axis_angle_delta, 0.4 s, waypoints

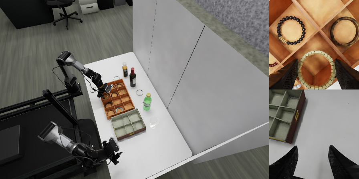R 213 -376 206, 58 16 -79, 26 -97 -1, 50. L 238 121 72, 9 -9 -99, -66 -75 1, 60. Camera 246 -579 1133, 20 52 -83, 93 -36 0

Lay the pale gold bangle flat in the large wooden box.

right position: 0.0 0.0 0.0; gripper: 5.0
left position: 0.1 0.0 -3.0; rotation: -0.35 -0.38 -0.85 0.5; gripper: 5.7
